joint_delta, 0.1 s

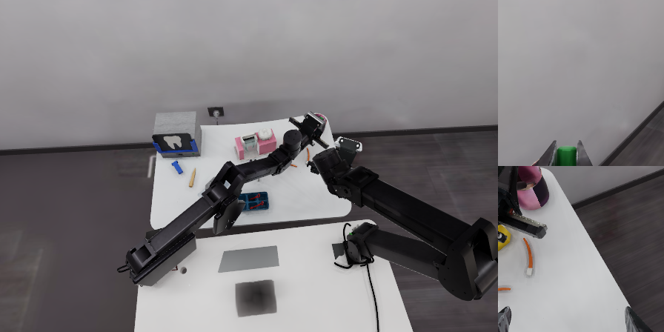R joints 30 57 28 -29 37 45, 251 -285 171, 64 -31 -70, -45 -89 -1, 76. L joints -52 178 145 37 -6 9, 468 -294 120, 68 -74 3, -73 -68 -11, 12. Camera -115 12 931, 46 -3 -89, -10 -100 -2

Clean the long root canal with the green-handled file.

R500500500500500500502 L499498499498499499488
